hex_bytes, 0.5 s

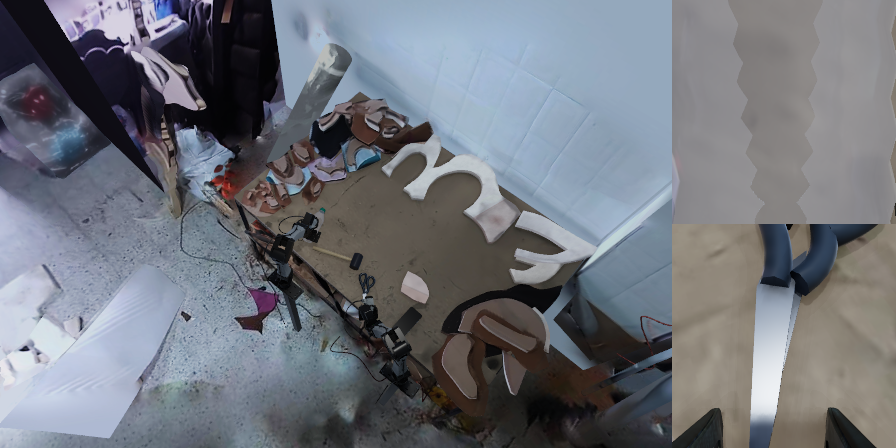R 167 2512 769, -9 67 74, 99 0 11, 44. L -151 2496 1194, 14 95 30, 92 -1 -40, 97. Camera 2525, 0 89 45, 100 0 0

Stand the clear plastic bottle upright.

AA97F36868307C67D08A98B77FE7FF80D6A77FB000
